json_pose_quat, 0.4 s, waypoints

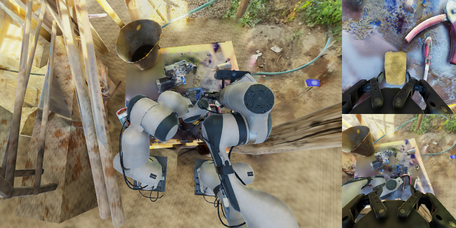R 352 -156 519, 47 0 -88, -1 -100 -1, 89. L 380 -112 18, 3 0 -100, -16 -99 0, 76. Camera 34 29 1136, 33 5 -94, 7 -100 -3
{"right": {"position": [0.352, -0.156, 0.519], "rotation": [0.004, -0.970, 0.007, -0.243], "gripper": 0.089}, "left": {"position": [0.380, -0.112, 0.018], "rotation": [0.000, -0.997, 0.078, -0.016], "gripper": 0.076}}

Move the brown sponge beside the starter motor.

{"right": {"position": [0.352, -0.155, 0.518]}, "left": {"position": [0.381, -0.114, 0.015], "gripper": 0.015}}
